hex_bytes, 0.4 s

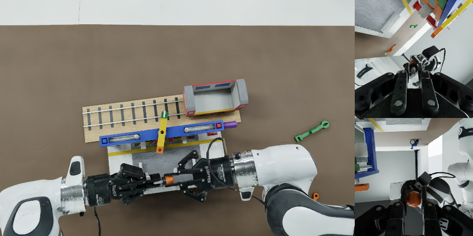R -12 663 -64, -95 26 -15, 15 -4 -99, 22. L -49 653 -65, 96 25 14, 8 -68 73, 19. Camera 873, 1 99 15, 100 -1 0

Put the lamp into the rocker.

7D37A27F580C88E606FF18B581F3BB9C49B880EC68
